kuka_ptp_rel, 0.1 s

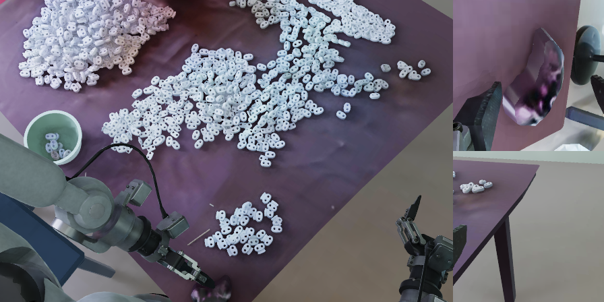R joints -79 77 31 115 12 -22 -5, 534 -204 135, 95 15 -28, 16 -99 -1, 100. L joints 149 14 -52 -128 -119 5 5, 164 89 36, 5 -74 -67, 6 -66 74, 62. Camera 139 11 1098, 24 18 -95, 59 -81 0

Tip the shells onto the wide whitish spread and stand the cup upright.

L: PTP_REL {A1 0.01, A2 0.14, A3 -0.03, A4 -0.13, A5 -0.09, A6 -0.15, A7 -0.16}
L: GRIP(64.8)
